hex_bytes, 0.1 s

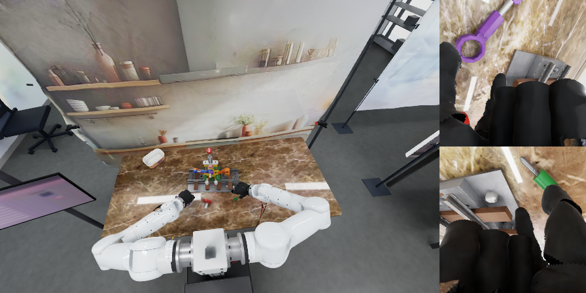R 100 1198 515, -34 90 -28, 61 -1 -79, 26, tips 8 -124 207, 16 -161 191, -24 -127 100, -12 -128 91, 9 -120 81. L -262 1198 481, -23 97 11, 44 0 90, 51, tips -39 113 206, -23 172 201, -28 125 101, -16 123 93, 2 118 87. Camera 1262, -2 79 62, 100 2 0

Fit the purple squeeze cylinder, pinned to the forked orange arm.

8057F785B8097FE800B298008008008008008008008008008008008008008008007E380E8597F1805805771800800800800800800800800800800800800800800800
